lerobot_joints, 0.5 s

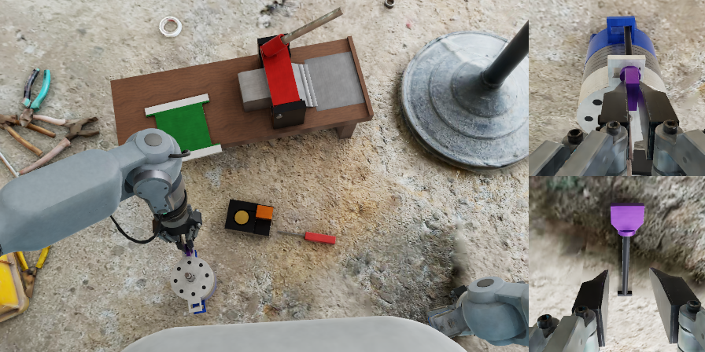R joints -26 17 -81 105 -15 -36 -24, 138 -407 57, 5 -17 -98, 96 28 0, 30. L joints 12 -47 59 -92 -157 31 -72, 282 152 142, -33 -6 -94, 14 -99 1, 8. Camera 104 7 1197, 29 -2 -96, -5 -100 0
{"right_j1.pos": -25.9, "right_j2.pos": 17.1, "right_j3.pos": -80.6, "right_j4.pos": 105.0, "right_j5.pos": -15.4, "right_j6.pos": -36.0, "right_j7.pos": -23.6, "right_grip.pos": 30, "left_j1.pos": 12.0, "left_j2.pos": -47.0, "left_j3.pos": 59.4, "left_j4.pos": -92.0, "left_j5.pos": -156.6, "left_j6.pos": 30.9, "left_j7.pos": -71.7, "left_grip.pos": 8}

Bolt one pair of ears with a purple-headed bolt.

{"right_j1.pos": -26.7, "right_j2.pos": 17.2, "right_j3.pos": -80.5, "right_j4.pos": 104.1, "right_j5.pos": -15.1, "right_j6.pos": -36.5, "right_j7.pos": -22.5, "right_grip.pos": 29, "left_j1.pos": 11.7, "left_j2.pos": -46.8, "left_j3.pos": 59.9, "left_j4.pos": -92.1, "left_j5.pos": -156.6, "left_j6.pos": 30.5, "left_j7.pos": -71.7, "left_grip.pos": 0}
